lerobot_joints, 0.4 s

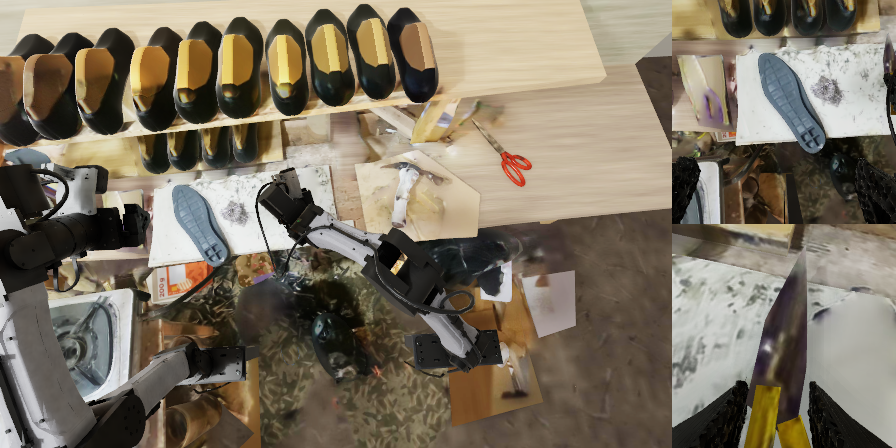R joints 50 134 96 -15 24 27, 419 80 18, 66 15 -74, 25 -97 3, 38. L joints 13 76 99 -84 6 11, 273 353 316, 49 0 -87, -1 -100 -1, 94. Camera 67 -20 878, 30 -2 -96, -6 -100 0
{"right_j1.pos": 49.9, "right_j2.pos": 134.4, "right_j3.pos": 95.6, "right_j4.pos": -14.6, "right_j5.pos": 23.6, "right_j6.pos": 26.5, "right_grip.pos": 40, "left_j1.pos": 12.6, "left_j2.pos": 75.9, "left_j3.pos": 99.3, "left_j4.pos": -84.2, "left_j5.pos": 6.5, "left_j6.pos": 11.3, "left_grip.pos": 100}

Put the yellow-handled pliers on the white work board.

{"right_j1.pos": 50.1, "right_j2.pos": 132.3, "right_j3.pos": 96.3, "right_j4.pos": -19.5, "right_j5.pos": 23.5, "right_j6.pos": 26.4, "right_grip.pos": 67, "left_j1.pos": 12.6, "left_j2.pos": 75.9, "left_j3.pos": 99.3, "left_j4.pos": -84.2, "left_j5.pos": 6.5, "left_j6.pos": 11.3, "left_grip.pos": 100}
